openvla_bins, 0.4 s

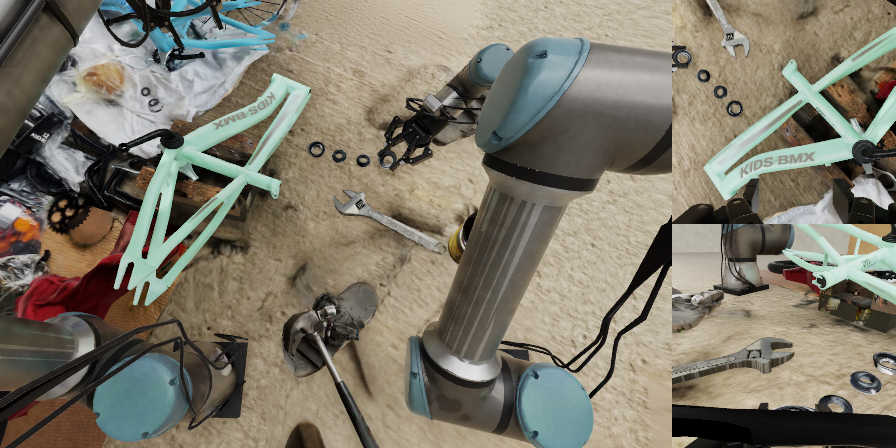R 132 -162 831, -72 66 23, -60 -75 28, 43. L -219 -306 516, 1 33 94, -85 50 -16, 64. Camera 762, -1 -33 -94

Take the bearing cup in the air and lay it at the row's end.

128 128 129 129 127 128 178 128 128 128 128 128 128 186
